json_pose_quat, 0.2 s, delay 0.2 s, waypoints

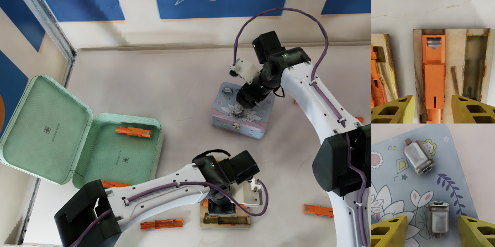R 494 -83 97, 22 33 -92, 80 -60 -3, 44. L 182 -17 54, 0 -18 -98, -100 -3 1, 32. Camera 11 7 856, 45 11 -89, 5 -99 -10
{"right": {"position": [0.494, -0.083, 0.097], "rotation": [0.101, -0.877, -0.436, -0.174], "gripper": 0.044}, "left": {"position": [0.182, -0.017, 0.054], "rotation": [0.064, 0.716, -0.693, 0.061], "gripper": 0.032}}

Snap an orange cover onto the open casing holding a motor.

{"right": {"position": [0.498, -0.085, 0.093], "rotation": [0.097, -0.876, -0.431, -0.192]}, "left": {"position": [0.182, -0.018, 0.038], "rotation": [0.066, 0.714, -0.694, 0.066], "gripper": 0.033}}
